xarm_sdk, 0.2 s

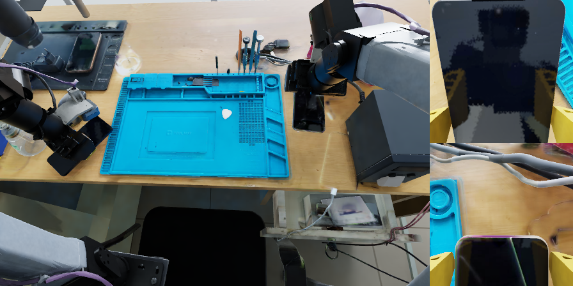R 464 -128 76, 45 0 -89, -1 -100 0, 70. L 273 422 34, 8 -10 -99, -52 -86 4, 75. Camera 79 17 552, 40 12 -91, 13 -99 -7
right.set_servo_cartesian([464.1, -128.0, 76.4, -179.7, -27.0, -0.6])
right.set_gripper_position(637)
left.set_servo_cartesian([273.3, 422.4, 34.1, 177.4, -7.2, -30.7])
left.set_gripper_position(686)

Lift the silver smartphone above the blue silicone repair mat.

right.set_servo_cartesian([464.1, -129.0, 72.5, -180.0, -26.7, -0.7])
right.set_gripper_position(259)
left.set_servo_cartesian([280.2, 437.8, 50.1, 179.8, -7.9, -26.9])
left.set_gripper_position(307)
